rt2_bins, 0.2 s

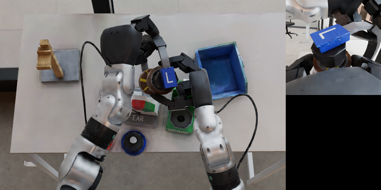R 375 -43 194, 27 96 -7, 96 -26 13, 62, tips -28 50 130, -30 122 127, -56 47 56. L 453 -33 240, 44 -66 -62, 80 -2 59, 9, tips 9 70 122, 6 83 127, 44 34 51. Camera 39 1 1029, 34 -1 -94, -3 -100 0

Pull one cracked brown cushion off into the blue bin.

0 129 130 123 128 128 128 132 128 128 128 128 128 128 128 128 128 128 128 127 128 128 128 255 128 128 128 128 128 128 128 128 128
